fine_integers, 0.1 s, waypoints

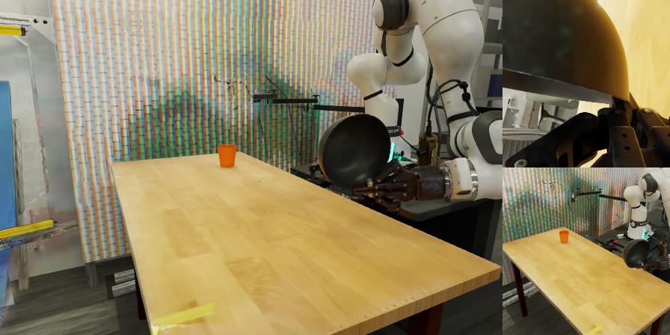R 418 342 94, 78 -61 -15, -31 -17 -94, 6. Camera 951 869 319, -43 -87 -24, -90 44 0
41826,34237,9351,-12366,17430,-17614,605

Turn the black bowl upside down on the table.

35772,34997,7180,-17559,13678,-24020,27
